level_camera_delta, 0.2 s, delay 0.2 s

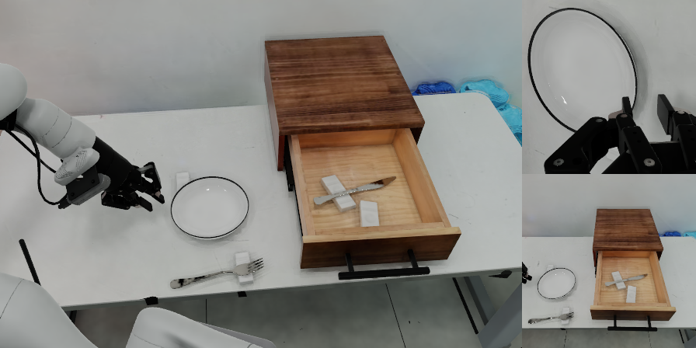R -229 773 622, 48 87 13, -84 49 -23, 30. Camera 863, 0 74 67, 100 0 0

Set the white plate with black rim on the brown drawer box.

R514525504500500500500
